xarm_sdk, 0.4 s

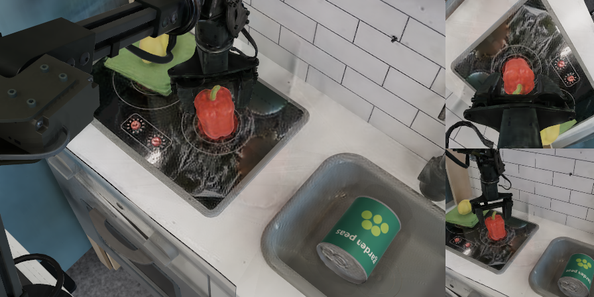R 318 49 59, -3 0 -100, -76 64 2, 51. Camera 23 -205 578, 41 33 -85, 63 -78 0
arm.set_servo_cartesian([318.2, 49.3, 59.1, 178.7, -0.8, -130.1])
arm.set_gripper_position(836)

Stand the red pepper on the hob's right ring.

arm.set_servo_cartesian([321.3, 50.9, 88.1, 180.1, 1.6, -129.5])
arm.set_gripper_position(850)
